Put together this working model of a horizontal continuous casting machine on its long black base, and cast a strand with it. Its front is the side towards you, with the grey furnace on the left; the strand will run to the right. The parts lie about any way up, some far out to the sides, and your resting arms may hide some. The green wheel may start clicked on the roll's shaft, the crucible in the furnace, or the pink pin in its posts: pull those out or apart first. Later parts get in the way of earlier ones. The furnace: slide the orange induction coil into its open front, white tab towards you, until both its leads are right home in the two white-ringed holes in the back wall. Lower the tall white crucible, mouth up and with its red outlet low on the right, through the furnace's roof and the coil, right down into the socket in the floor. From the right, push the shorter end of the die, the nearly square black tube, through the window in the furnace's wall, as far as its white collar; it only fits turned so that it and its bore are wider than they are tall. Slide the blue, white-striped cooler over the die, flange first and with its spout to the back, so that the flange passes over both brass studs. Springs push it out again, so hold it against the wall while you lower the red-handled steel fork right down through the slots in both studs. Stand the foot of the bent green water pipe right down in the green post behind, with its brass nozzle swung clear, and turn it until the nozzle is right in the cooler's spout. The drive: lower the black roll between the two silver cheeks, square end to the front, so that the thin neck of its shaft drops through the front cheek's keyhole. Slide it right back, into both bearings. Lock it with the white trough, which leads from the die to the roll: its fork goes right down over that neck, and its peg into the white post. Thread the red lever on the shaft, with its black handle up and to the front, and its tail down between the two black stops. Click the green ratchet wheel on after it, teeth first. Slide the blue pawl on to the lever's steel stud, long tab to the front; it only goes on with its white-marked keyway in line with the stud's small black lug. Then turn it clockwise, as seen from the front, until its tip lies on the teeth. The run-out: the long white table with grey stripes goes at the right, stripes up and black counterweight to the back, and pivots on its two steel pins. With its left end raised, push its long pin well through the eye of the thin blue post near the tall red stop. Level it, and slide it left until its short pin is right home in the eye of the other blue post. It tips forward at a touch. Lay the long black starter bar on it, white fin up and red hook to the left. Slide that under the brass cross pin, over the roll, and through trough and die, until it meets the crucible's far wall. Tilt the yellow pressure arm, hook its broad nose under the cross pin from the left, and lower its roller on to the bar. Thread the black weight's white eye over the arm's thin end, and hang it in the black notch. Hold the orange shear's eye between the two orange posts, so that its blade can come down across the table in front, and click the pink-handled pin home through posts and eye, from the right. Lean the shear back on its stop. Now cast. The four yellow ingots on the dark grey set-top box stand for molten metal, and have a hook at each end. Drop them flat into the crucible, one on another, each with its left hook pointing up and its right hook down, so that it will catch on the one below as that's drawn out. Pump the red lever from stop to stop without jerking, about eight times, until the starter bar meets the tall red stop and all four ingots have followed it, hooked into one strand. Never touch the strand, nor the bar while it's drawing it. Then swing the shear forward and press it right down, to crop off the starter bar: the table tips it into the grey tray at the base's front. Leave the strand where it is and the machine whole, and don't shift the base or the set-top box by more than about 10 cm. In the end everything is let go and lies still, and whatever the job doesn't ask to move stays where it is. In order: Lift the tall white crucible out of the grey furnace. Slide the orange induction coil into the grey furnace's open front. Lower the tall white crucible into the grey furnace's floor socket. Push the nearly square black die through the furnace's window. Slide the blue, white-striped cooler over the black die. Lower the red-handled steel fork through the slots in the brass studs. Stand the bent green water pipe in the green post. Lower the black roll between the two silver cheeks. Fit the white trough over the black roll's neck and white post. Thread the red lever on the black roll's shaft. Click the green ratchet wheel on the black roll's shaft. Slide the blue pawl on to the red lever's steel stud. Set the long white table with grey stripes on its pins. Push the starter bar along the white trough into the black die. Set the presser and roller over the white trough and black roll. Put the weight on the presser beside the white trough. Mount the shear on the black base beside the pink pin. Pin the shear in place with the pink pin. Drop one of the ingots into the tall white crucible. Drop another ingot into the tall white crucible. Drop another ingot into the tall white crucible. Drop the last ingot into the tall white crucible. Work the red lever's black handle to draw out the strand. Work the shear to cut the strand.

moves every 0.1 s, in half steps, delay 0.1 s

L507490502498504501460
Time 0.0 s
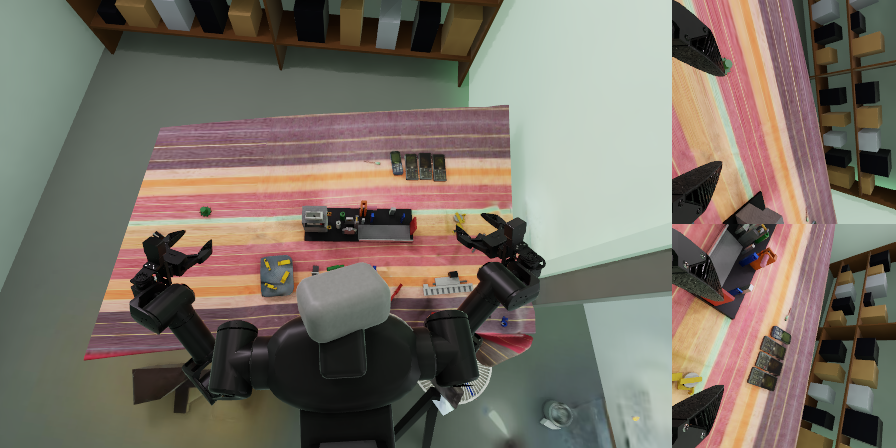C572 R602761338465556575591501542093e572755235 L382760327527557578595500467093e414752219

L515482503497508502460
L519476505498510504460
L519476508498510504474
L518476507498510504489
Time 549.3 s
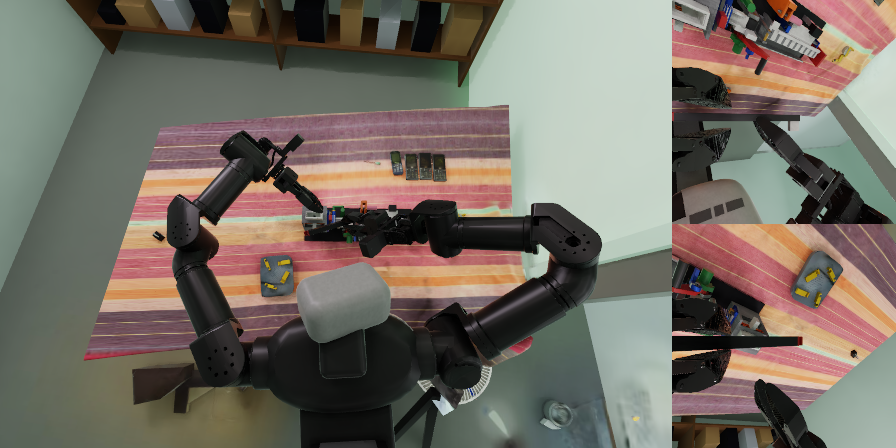C572 R499749330432568528471440575016e610655284 L484742338573543446499422437022e410692301

hold
R506508505496502501490 L497490500503498500500
R514516512493504500490 L494478499
R522522516490506497490 L492466499504498499500
R522522516489506498490 L492466499
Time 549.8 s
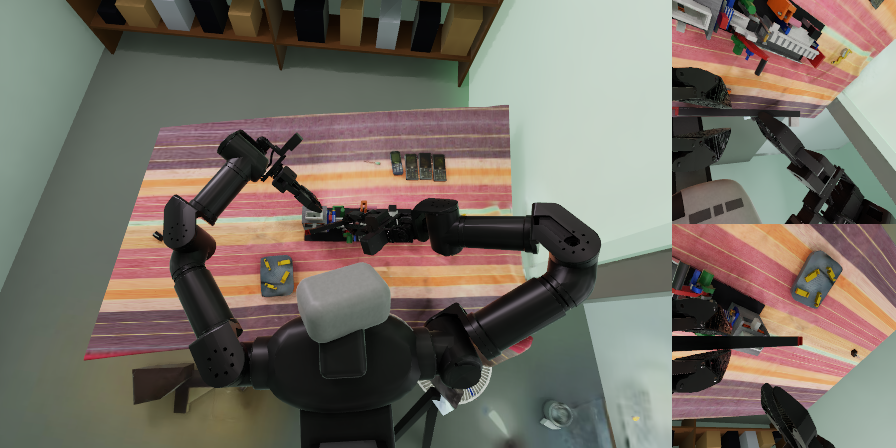C572 R501750331432568527472442577016e610656284 L484740338573544448501423436022e408691300

R521522517489506498490 L492468499506498498500
R523524517490506497490 L492468499
R518520514492504499490 L492472499504498499500
R518518511492504499490 L493472498
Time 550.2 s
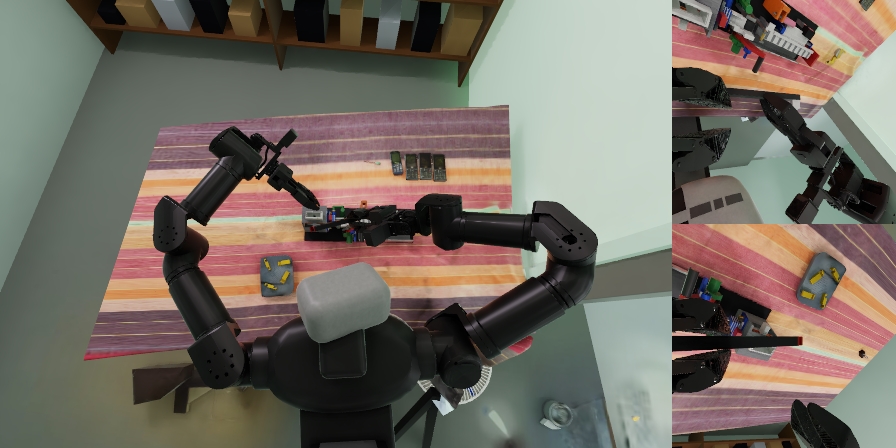C572 R504754334434571525475448581016e610658284 L482734338574545450501425434022e405688299

R521520511492506499490 L493470498504498499500
R522520513490506497490 L492468499506498498500
R524522512489506498490 L492468499
R522520513490506500490 L492470499504498499500e484474492
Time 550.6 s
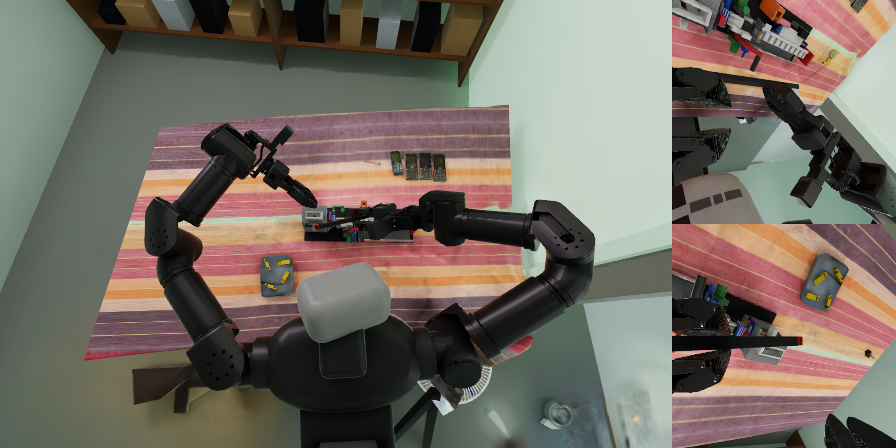C572 R508757336435572522477453585016e611659285 L480729338575546453502427431022e402686297

R524522512490506500490 L493468498504498499500e483474491
R522520513490504497490 L487472500504498499500
R521520511490504497490 L490474497504498499500
R521518511492504499490 L493474498506498498500
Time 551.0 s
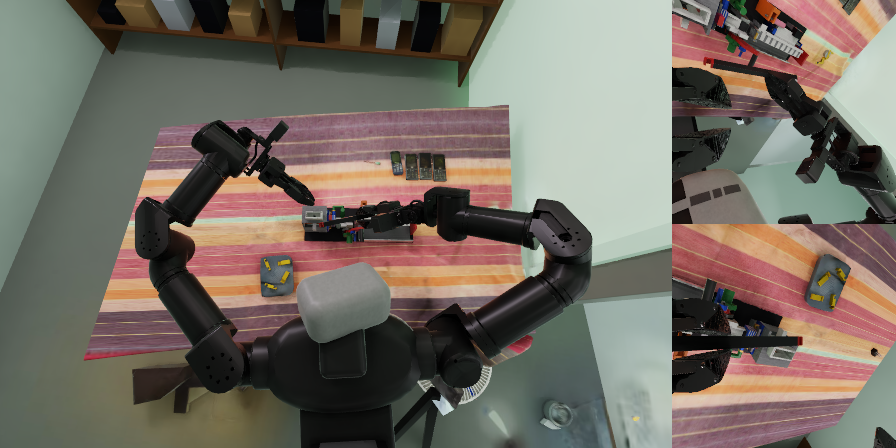C572 R512761339436574520480459589016e611661285 L479723338576547455502429429022e399682296

R524520509490506500490 L495472496509498498500
R527522509490506500490 L495472496509496498500
R527522509490504500490 L494470495509496498500
R526520511492506499490 L492472496508496497500
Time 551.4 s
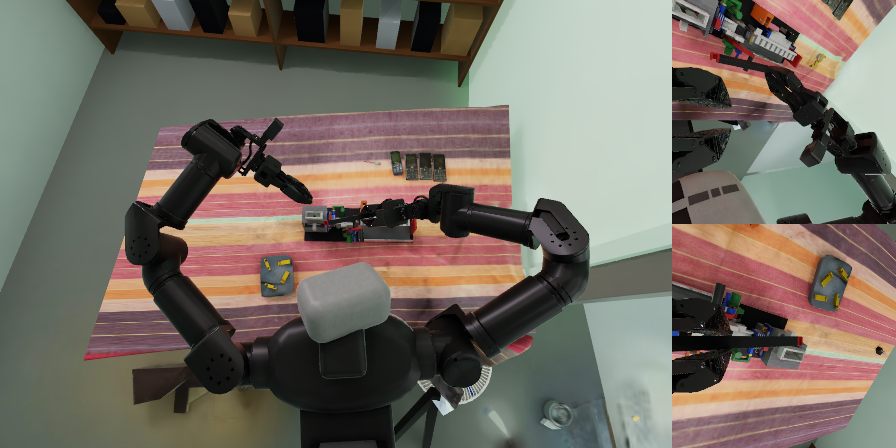C572 R516764340436575517483465592016e612663285 L478718337577549460503433425022e396680293

R526520511492506499490 L495472496508496497500
R526520508490504500490 L495472496507496500500
R527520509490506500490 L495472496507498500500
R527520509492506499490 L496478495509498498500
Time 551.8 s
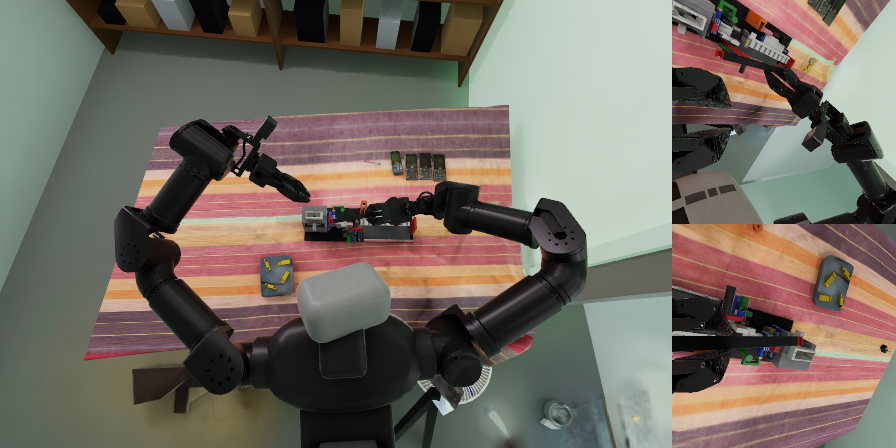C572 R520767342436576514486470594016e612665286 L477713337579550464504437422022e392679291

R526518505492504499490 L499486496509496498500
R528520507490504500490 L500486493509496498500
R528520507490506500490e508520497 L500488493509496498500
R530520507492506499490e509520496 L498488494509496498500
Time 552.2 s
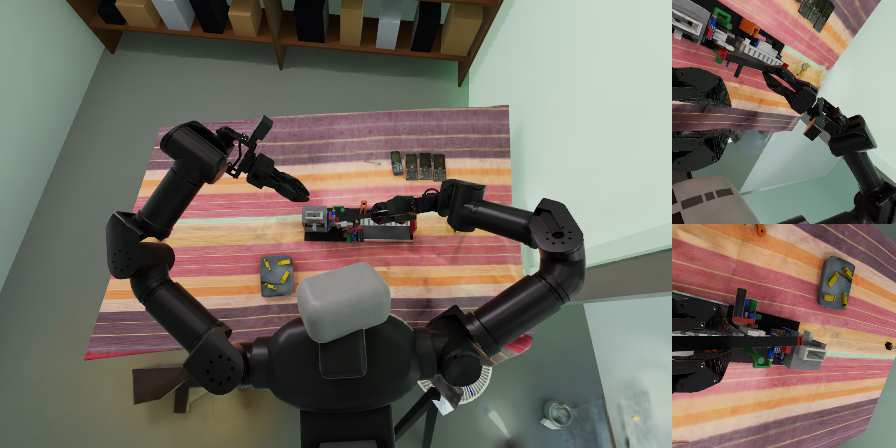C572 R525770344436576511489476596016e612667286 L477710337580551470506443418022e389678288

R528516507493504500490 L498488494508496497500
R526516508493504500490 L500488493508496497500
R526516508492504499490 L501490494509496498500
R526516505492504499490 L501492494509498498500
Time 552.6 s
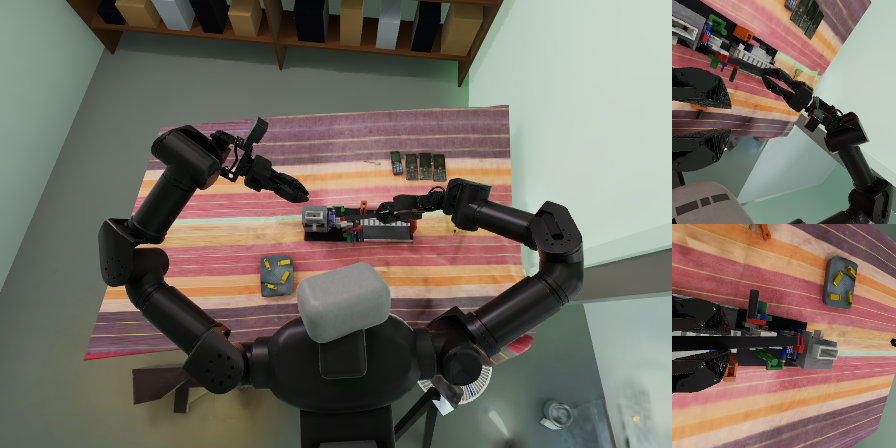C572 R530774345437577509492481598016e614670285 L476707336582552476508448415022e386679285

R526514505493504500490 L502494493509498498500
R528516504493504500490 L502496493509496498500
R531518504493506500490 L502494493509496498500
R531518501493506500490 L501494494509496498500
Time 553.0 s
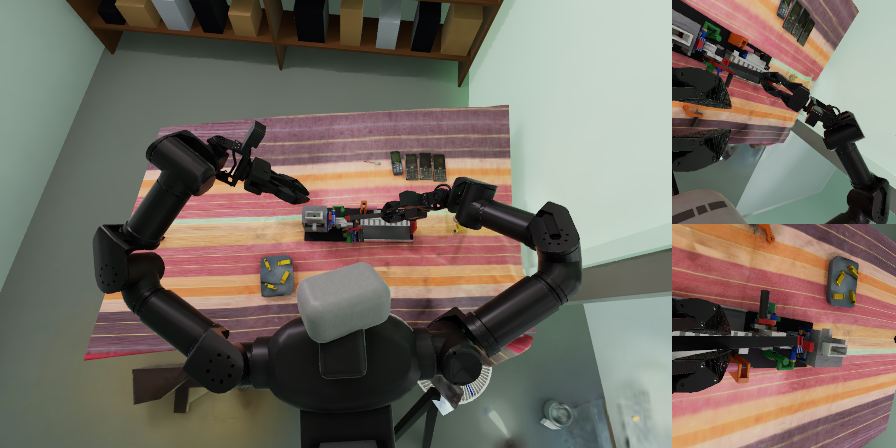C572 R535776346436577507494486599016e614672285 L477706335583553481510453412022e384680282

R531516501490504500490 L502494493509498498500
R530516503490504500490 L502496493509498498500
R528516504493504500490 L502496493509496498500
R526516501494504499490 L502498493509496498500
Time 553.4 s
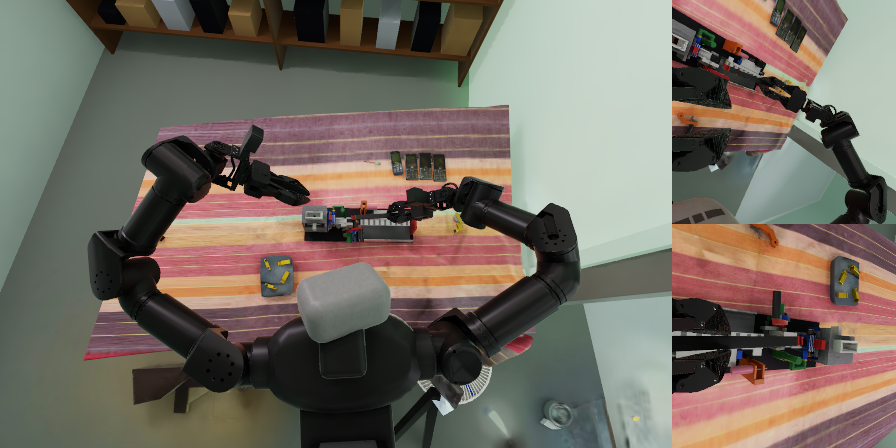C572 R540779346436577505498492600016e614674285 L478705335584553487512459410022e381680279

R528518501494504499490 L504498492509496498500
R527520499493504500490 L504500492509496498500
R527522499493504500490 L504498492509496498500
R527520499493504500490 L504500492509496498500
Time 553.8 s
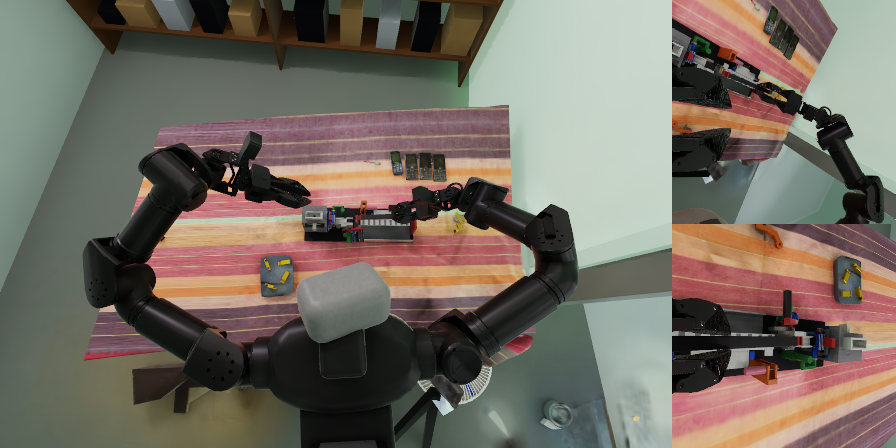C572 R545782346436576503500496600016e614676285 L478705334585552493515465408022e379681275

R526520501494504499490 L504500492510496497500
R526520501494502499490 L504500492510496497500
R513522500 L504500492512496499500
R501528502 L506500491513494500500
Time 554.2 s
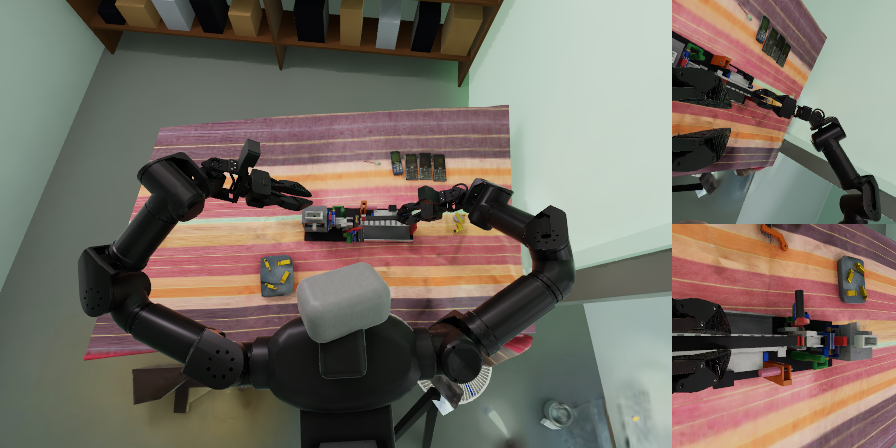C572 R550786346436576502502500600016e614679286 L479705333586551500517472406022e376682271

R494530499 L507500490513494500500
R494530499 L509500488513494500500
R496530501 L508502487513494498500
R497520500 L504502489509498498500e492512483
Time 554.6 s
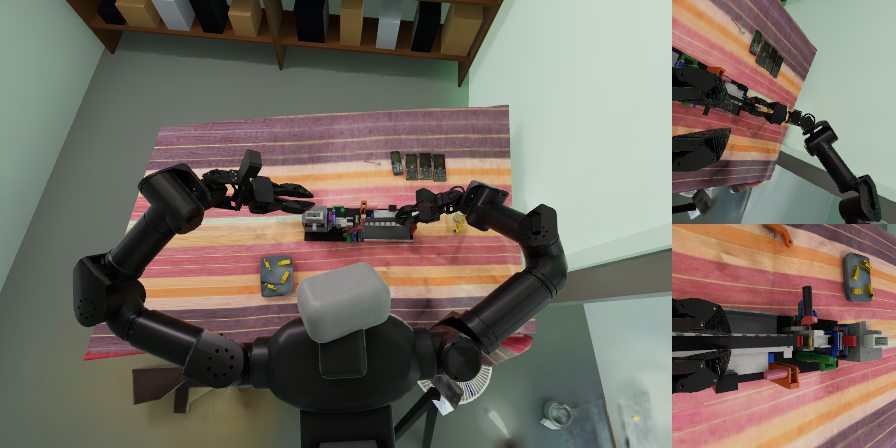C572 R549792346436576501502500600016e612682288 L481704332586550510522481404022e373683266

R500508500 L508504487514492502500e489508476
L518500484526486505500
L513500478518492504500
L513502478515492506500
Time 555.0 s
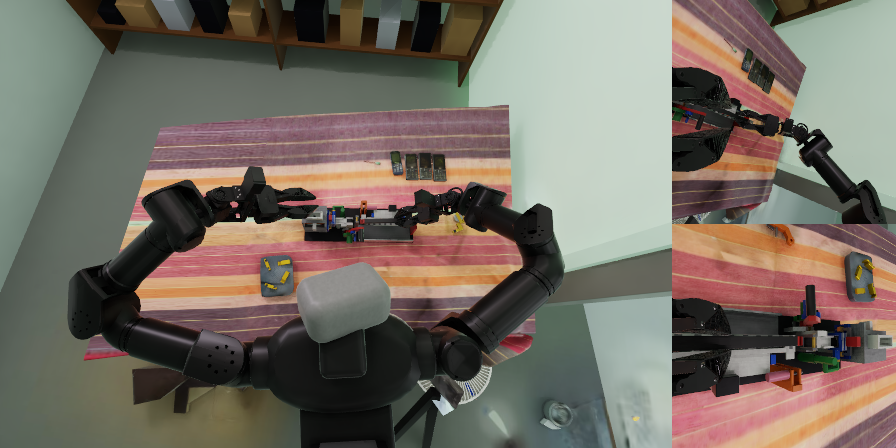C572 R549794346436576501502500600016e611683289 L483704330584549522529493405022e371684261

L517502482518486511500
L519500475518490511500
L517500477517488515500
L517502477513486520500
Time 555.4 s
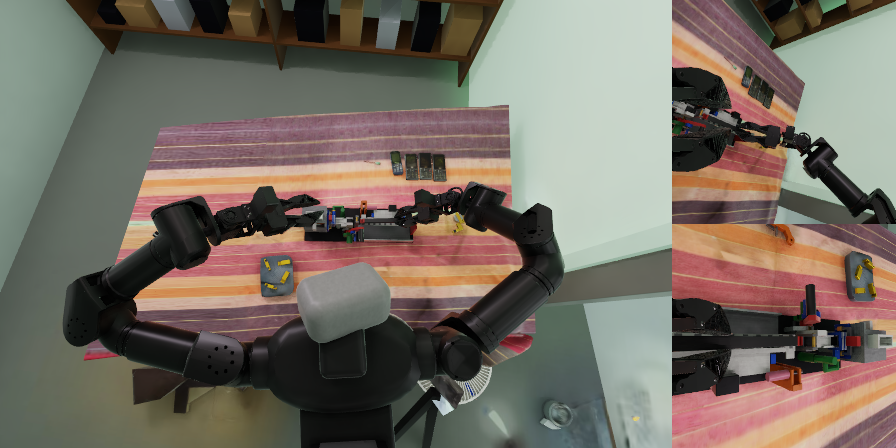C572 R549794346436577501502500600016e611683289 L486705327578552536538507408022e370682259

L519498475511490517500
L518502481511492517500
L517514482509490518500
L523520477507490520500
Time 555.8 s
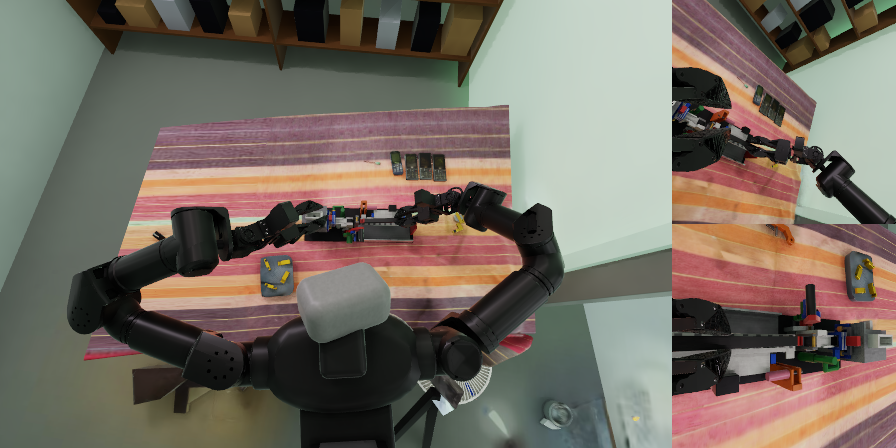C572 R549794346436577501502500600016e611683289 L488705324566558548546519413022e374679267

L515514483505494514500
L513518488502500509500
L508526494503498508500
L510532490502498509500
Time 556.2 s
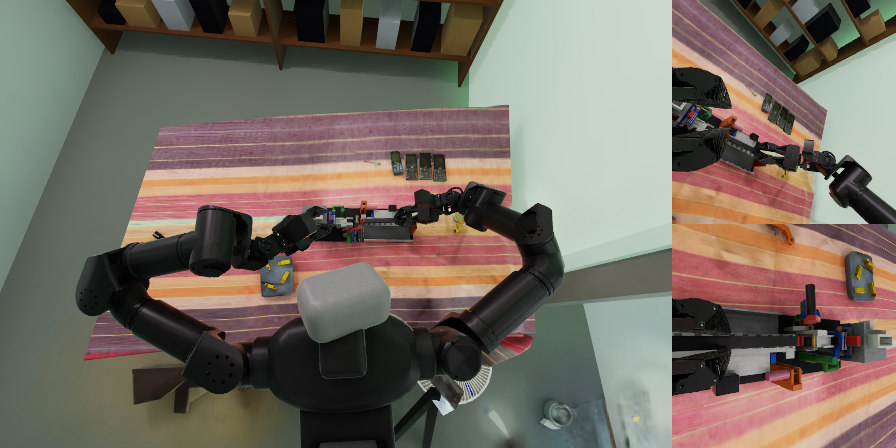C572 R549794346436577501502500600016e611683289 L491709323558561553549526417022e378677274

L510534487500496507500
L510532490502496506500
L509534488500498507500
L509534488500498507500
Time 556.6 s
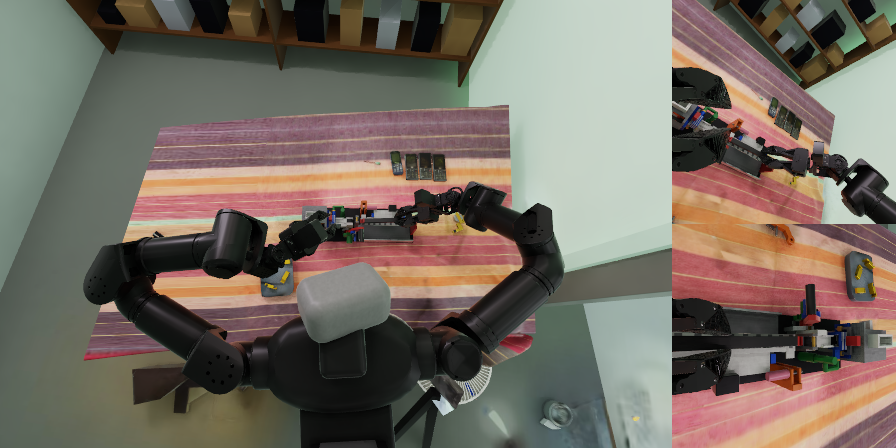C572 R549794346436577501502500600016e611683289 L493714322553563557550530419022e381678279

L507522490e516514521
L506524491500500503500e512520516
L505526496
L506532495500500503500
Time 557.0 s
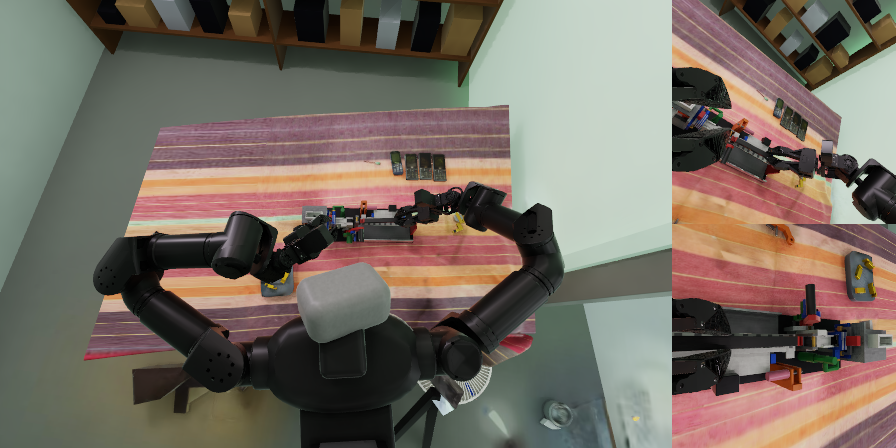C572 R549794346436577501502500600016e611683289 L494719321551564558551532420022e384681282

L506534495
L506534495500500503500
L504534495
L505532494500500503500
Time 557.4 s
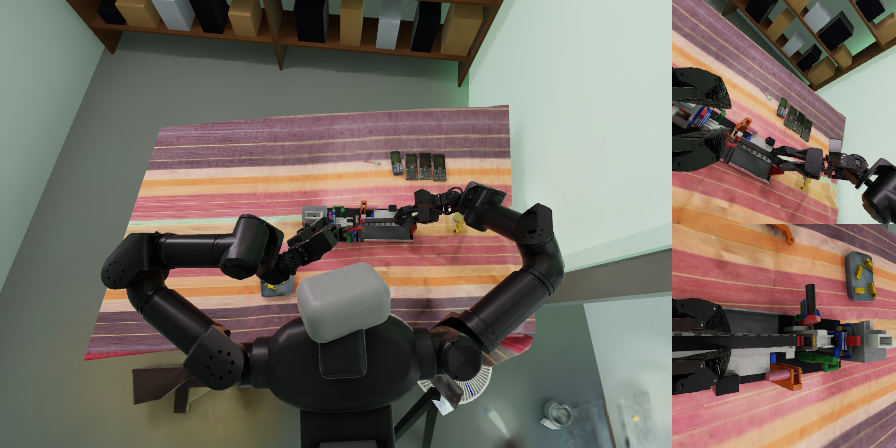C572 R549794346436577501502500600016e611683289 L494725321549564559551533421022e385684283

L505530494
L505532494
L504532495500500503500
L504534495
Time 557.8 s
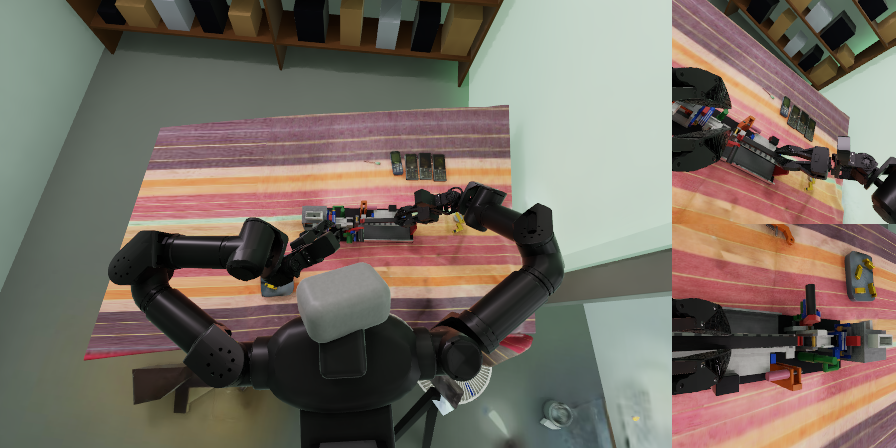C572 R549794346436577501502500600016e611683289 L495731321548565559551534421022e386687284

L506532495
L505534494498500501500e508534504
L505534494e510534503
L505532496500500500500
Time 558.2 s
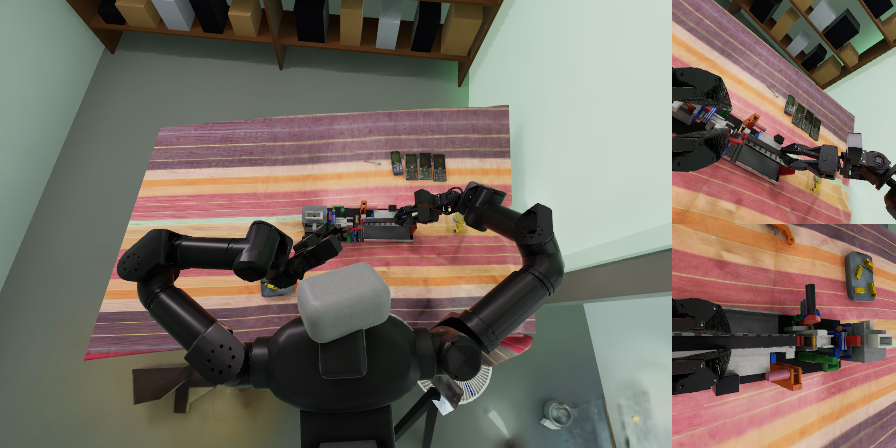C572 R549794346436577501502500600016e611683289 L496737321547565559551535421022e387692285

L503530498
L504532495500498503500
L504532495
L505532496
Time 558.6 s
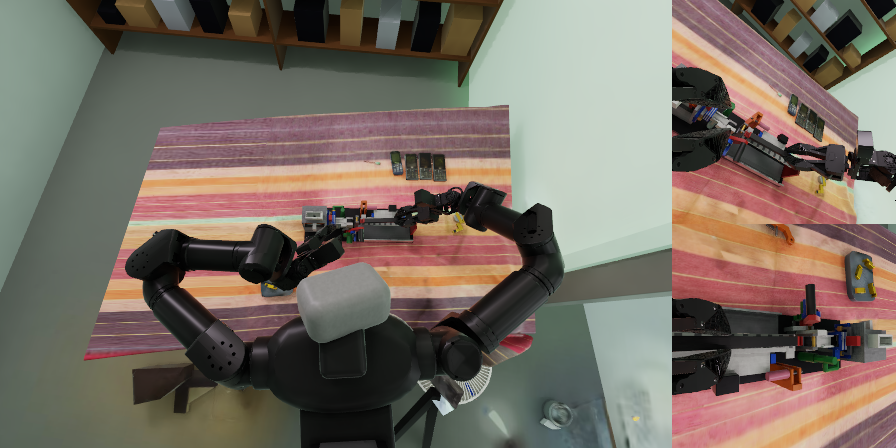C572 R549794346436577501502500600016e611683289 L496742321546565561552536422022e389697285

L505532496
L505532496
L505534496498500501500
L503534498
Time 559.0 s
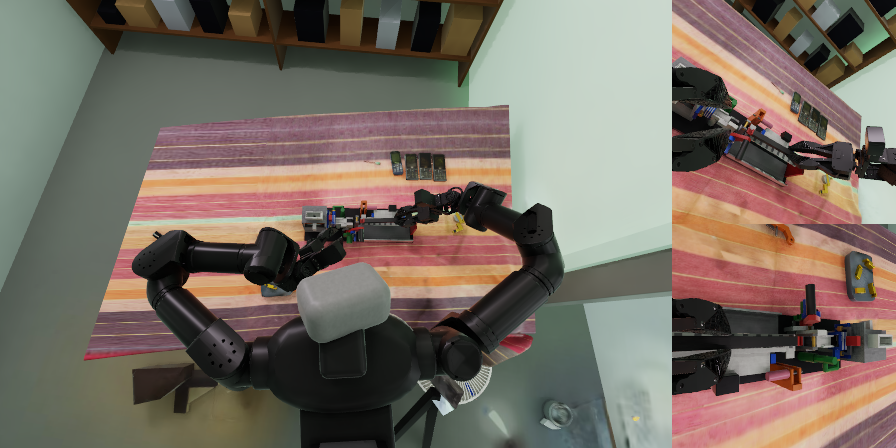C572 R549794346436577501502500600016e611683289 L497748321545565561552536422022e390701285

L503532498500498503500
L503532498
L505532496
L504532495
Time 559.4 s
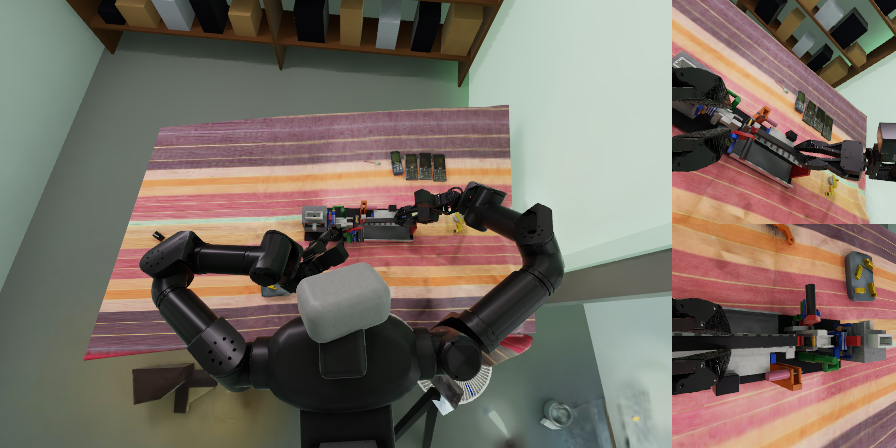C572 R549794346436577501502500600016e611683289 L498754321544565562552538423022e391705285

L504532495e508530494
L505534496500500503500e510532493
L503534498
L504532499
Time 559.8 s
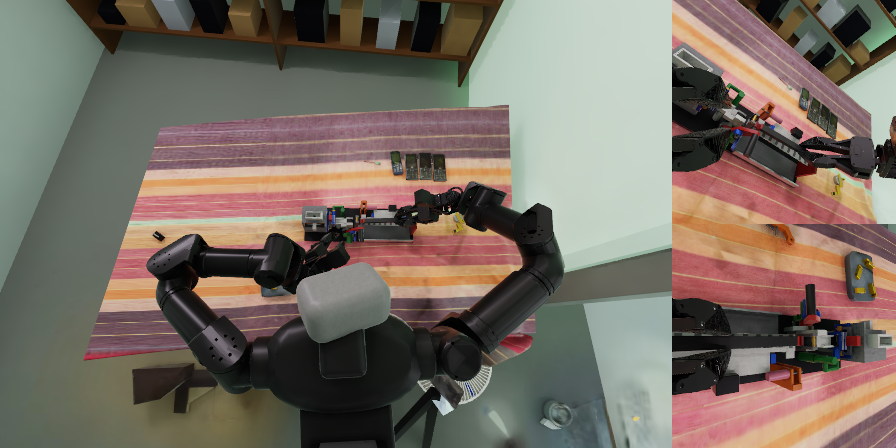C572 R549794346436577501502500600016e611683289 L499760321543566562552538423022e392709284

L502532496
L505530496498498501500
L505532496
L505532496
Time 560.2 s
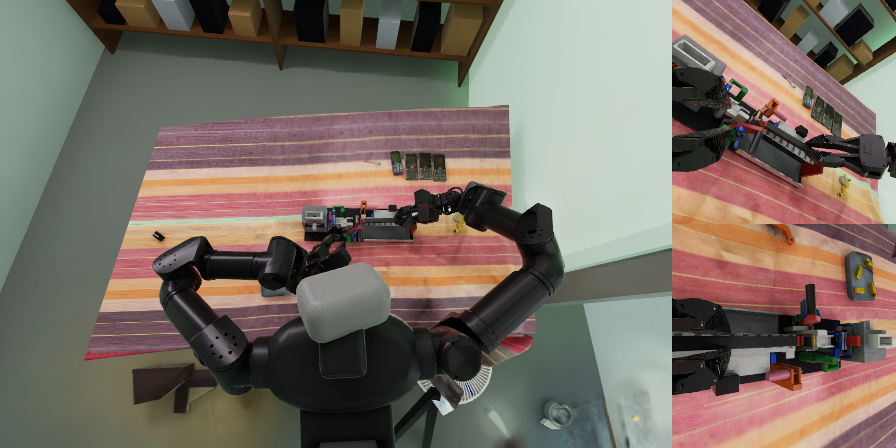C572 R549794346436577501502500600016e611683289 L499766321542566562552539424022e393713283

L502534496500500503500
L503534498
L503532498
L502532496498498501500
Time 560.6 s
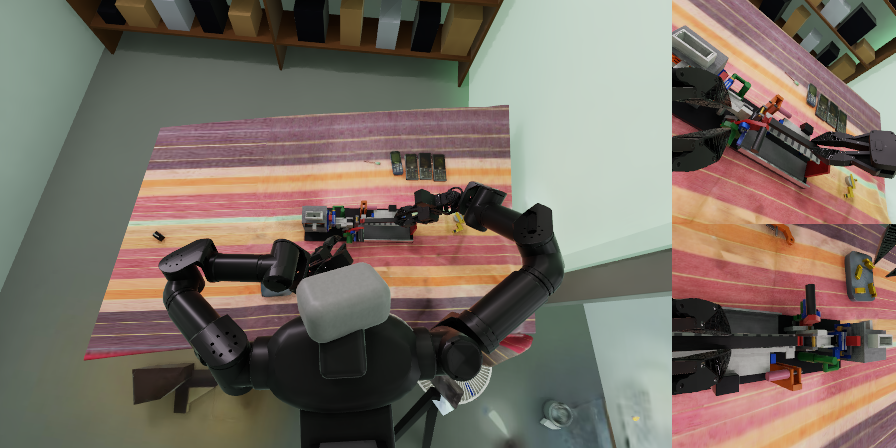C572 R549794346436577501502500600016e611683289 L500772321541566563552540424022e395716282

L502532496e508524491
L505532496
L503532498
L503532498500498503500
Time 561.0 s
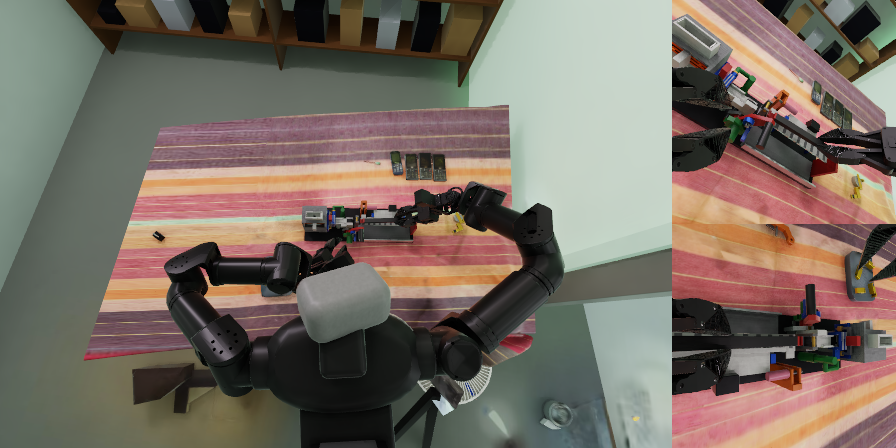C572 R549794346436577501502500600016e611683289 L501777321541566563552540425022e396720281

L502532496
L505532496
L505534496
L504534495
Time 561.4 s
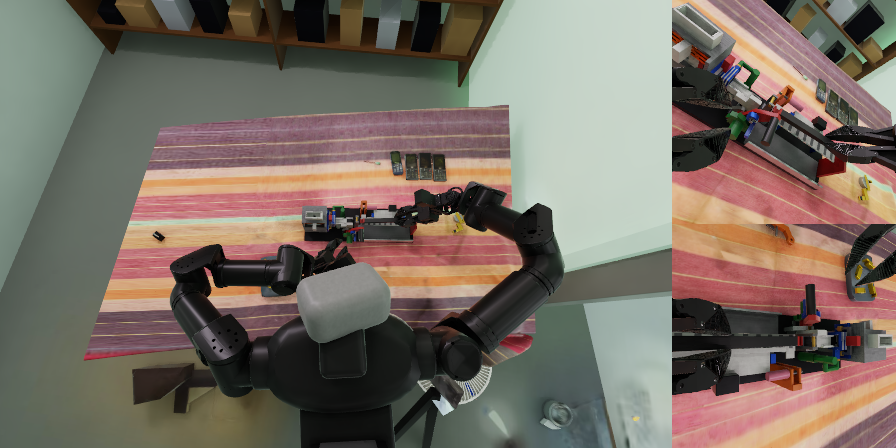C572 R549794346436577501502500600016e611683289 L501783322539566564553541425022e398722280

L504530495500500503500
L502528496
L503524498e509520488
L500524497e506520488
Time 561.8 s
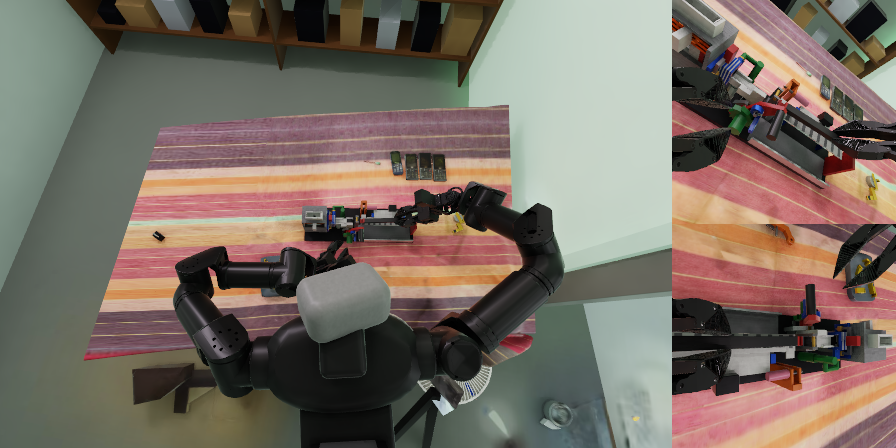C572 R549794346436577501502500600016e611683289 L502789321538567564552541425022e399725279

L502520499
L503518500500498500500
L503518498
L502516496
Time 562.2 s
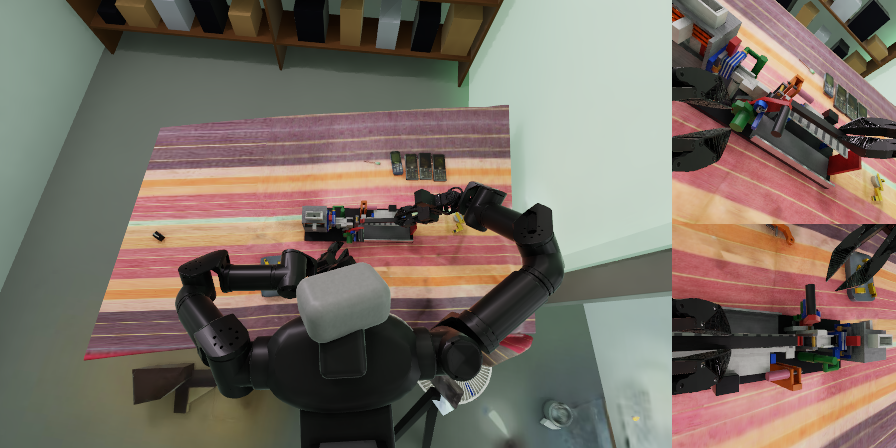C572 R549794346436577501502500600016e611683289 L502792321538567564553542426022e400727278

L500514497
L500514497501500502500
L502512499
L503512498
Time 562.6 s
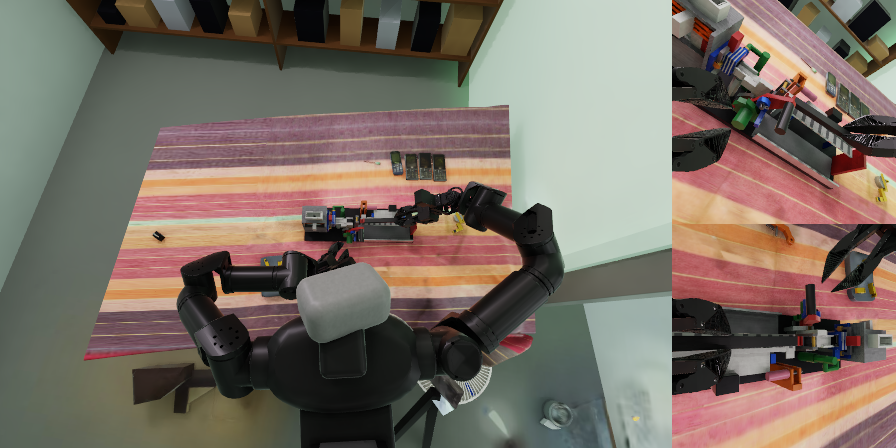C572 R549794346436577501502500600016e611683289 L502795321537566565553542426022e400728277

L502510499
L502512496
L502512496
L500512497
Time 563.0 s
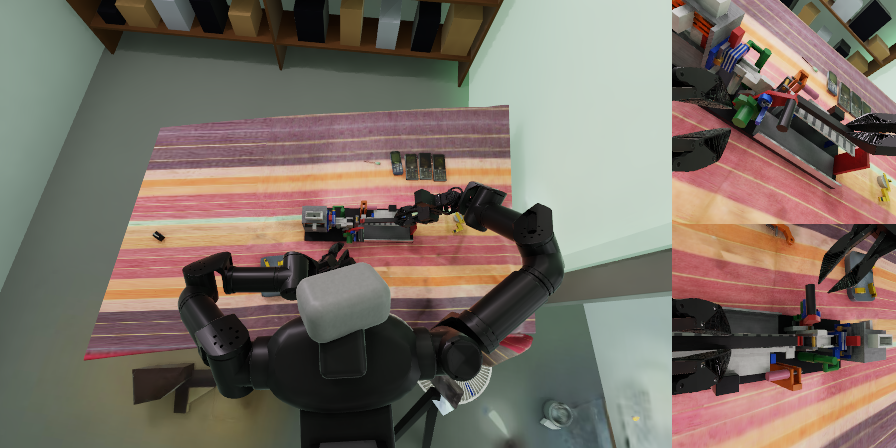C572 R549794346436577501502500600016e611683289 L503797321537566565553543426022e401729277

L500512497
L502510499498498501500
L503510498
L502510499
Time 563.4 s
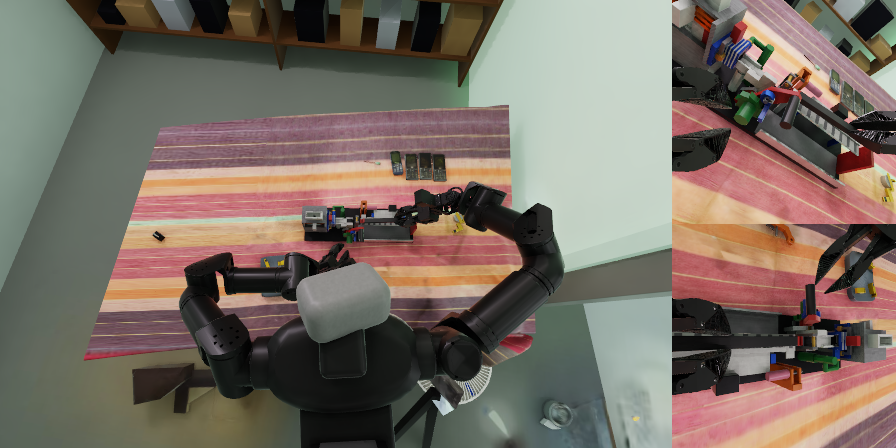C572 R549794346436577501502500600016e611683289 L503799321537567565553542426022e402730277

L500506500
L500504497
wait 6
R493502500
R483502501
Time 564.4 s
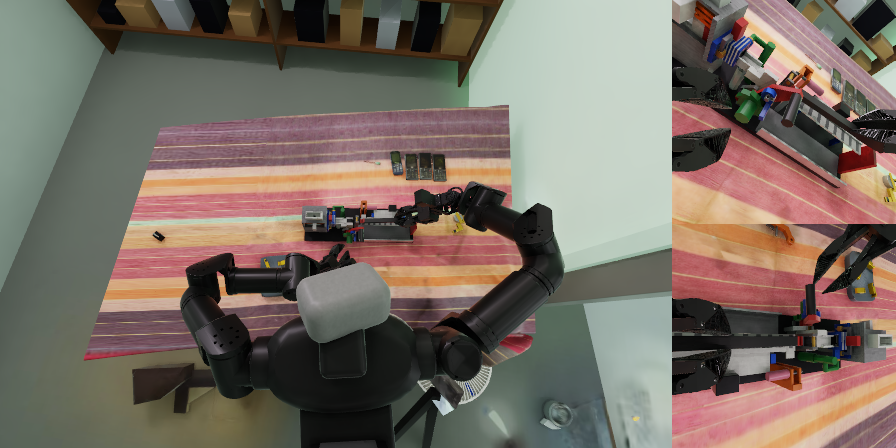C572 R549794346436577501502500600016e611683289 L503800321536567565553542427022e402730277

R477502500
R476502498
R477508500501502504490
R476512498499502508490
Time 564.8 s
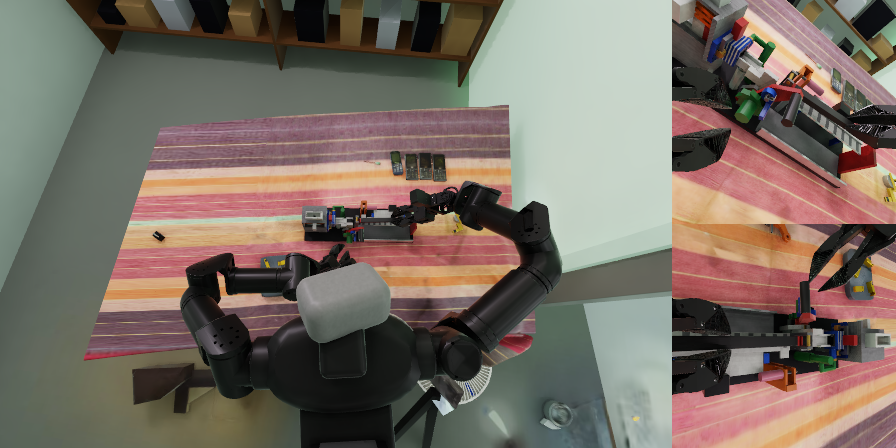C572 R545794347435576502502500600016e610683291 L503800321536567565553542426022e402730277

R483520498498500511490
R486520498500500510490
R490520497499500508490
R486510498
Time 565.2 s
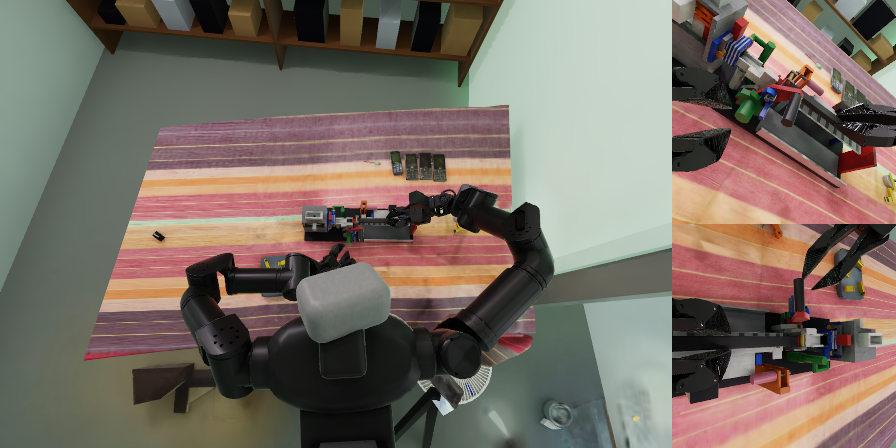C572 R541797347430572502502500600016e608688292 L503800321536567565553542426022e402730277

R486508498
R484504499
R483502498
R485502497
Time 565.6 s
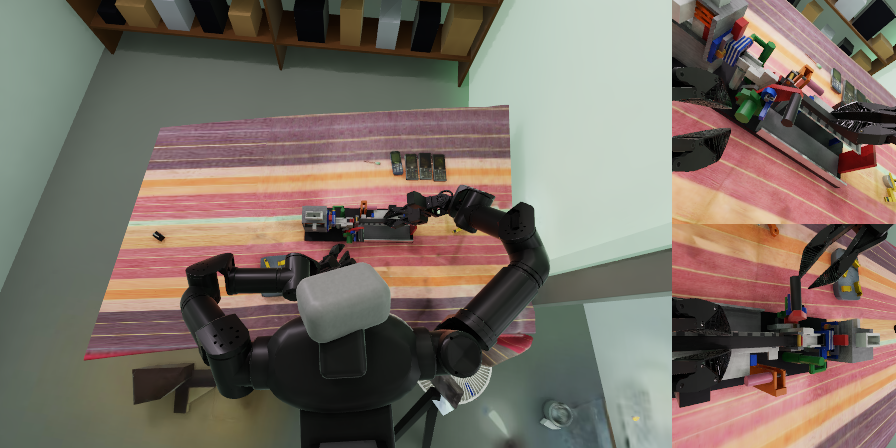C572 R539798347429571501502500600016e607689293 L503800321536567565553542426022e402730277

R486502498
R487500500
R487500500
R489500498
